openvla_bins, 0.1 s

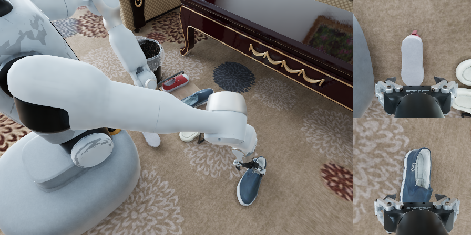R 365 281 939, 35 67 66, 80 16 -59, 100. L -143 61 1063, 2 78 62, 75 -42 51, 100. Camera 1003, 1 -58 -82

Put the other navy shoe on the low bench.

133 135 135 128 128 128 255 128 134 133 128 128 128 255
